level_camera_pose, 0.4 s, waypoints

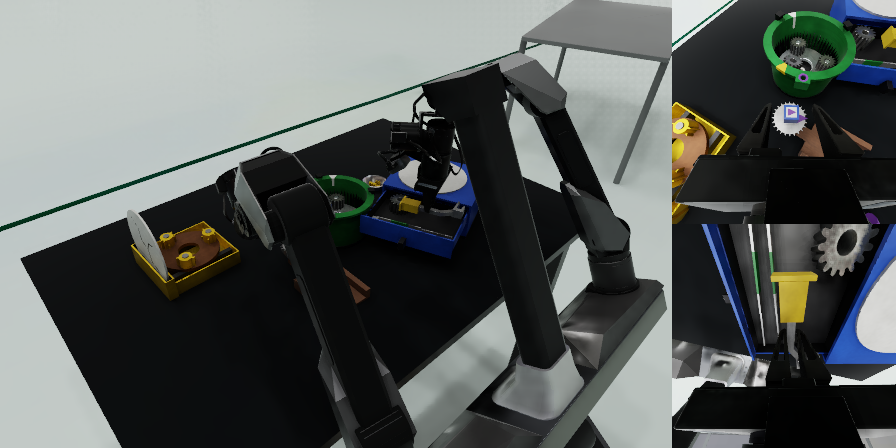R 204 582 868, -2 100 1, 44 0 90, 10. L -94 565 796, 27 54 80, 95 0 -32, 50. Camera 694, 0 59 81, 100 0 0
R551646467498600501544500590010 L477641449527554580595500468050

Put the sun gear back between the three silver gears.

R550651468498600501544500590000 L477646450528552580595499467051
